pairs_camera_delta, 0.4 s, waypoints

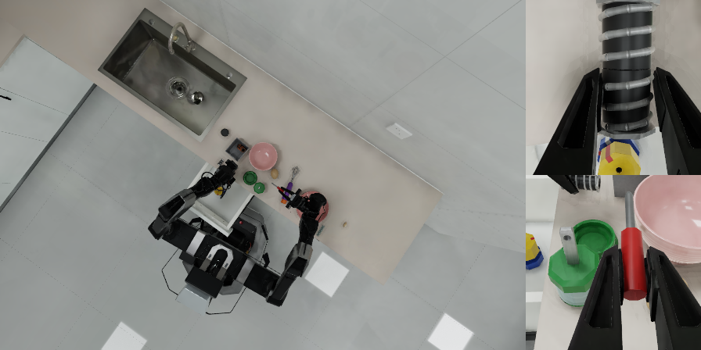R 87 71 1288, -78 -56 30, 59 -80 5, 11. L -166 -18 1443, 35 -31 89, 72 69 -4, 25. Camera 1478, 0 -6 -100

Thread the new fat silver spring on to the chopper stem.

R: position x=+0 y=+0 z=+0 rotation rx=+0.0 ry=+0.0 rz=+0.0 grip=-11 | L: position x=+6 y=+3 z=-3 rotation rx=-3.1 ry=+2.9 rz=-3.3 grip=-25
